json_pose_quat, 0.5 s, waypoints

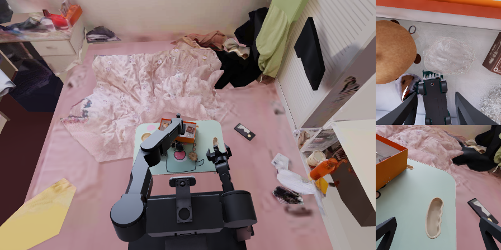R 442 -222 101, 94 1 -34, 12 -95 29, 99. L 604 18 30, 12 1 -99, -10 -99 -2, 42. Camera -150 -9 1304, 54 -3 -84, -7 -100 -1
{"right": {"position": [0.442, -0.222, 0.101], "rotation": [0.086, 0.807, 0.135, 0.569], "gripper": 0.099}, "left": {"position": [0.604, 0.018, 0.030], "rotation": [0.007, -0.997, 0.052, -0.059], "gripper": 0.042}}

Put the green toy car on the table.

{"left": {"position": [0.603, 0.017, 0.029], "rotation": [0.008, -0.996, 0.058, -0.061], "gripper": 0.037}}
